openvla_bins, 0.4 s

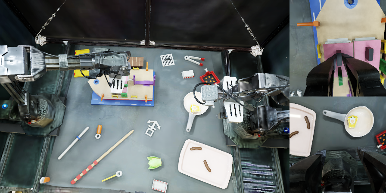R 267 40 696, -17 33 93, 5 -94 34, 57. L -128 -50 860, -26 28 92, 3 -95 30, 9. Camera 899, 0 -35 -94

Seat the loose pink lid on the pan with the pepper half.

128 128 128 128 128 128 235 127 130 132 124 129 127 0
